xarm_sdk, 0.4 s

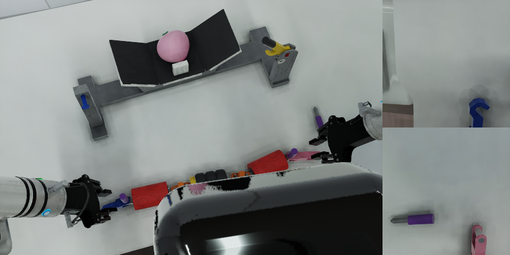R 248 -235 61, 11 47 -87, -98 21 0, 22. L 244 173 61, 5 -48 -87, 100 10 0, 28. Camera 16 71 922, 36 -9 -93, -24 -97 0
right.set_servo_cartesian([248.1, -235.0, 61.3, -179.7, 29.0, -102.1])
right.set_gripper_position(344)
left.set_servo_cartesian([244.2, 173.3, 61.4, -179.9, 29.0, 95.5])
left.set_gripper_position(439)

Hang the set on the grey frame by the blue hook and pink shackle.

right.set_servo_cartesian([250.0, -224.4, 40.4, -180.0, 28.9, -101.3])
right.set_gripper_position(352)
left.set_servo_cartesian([244.8, 162.1, 41.1, -179.9, 29.0, 95.7])
left.set_gripper_position(447)
